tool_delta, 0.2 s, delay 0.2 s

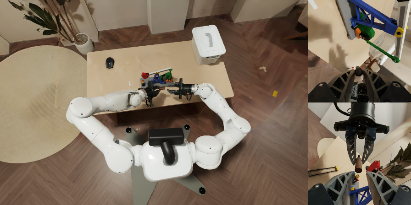R 91 1073 482, -98 18 13, -3 -71 70, 28. L 34 1075 480, 67 54 51, 1 -70 72, 14. Camera 1280, 0 94 33, 100 0 0

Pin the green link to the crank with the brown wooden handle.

R500499515500500500501 L500500500500500500486
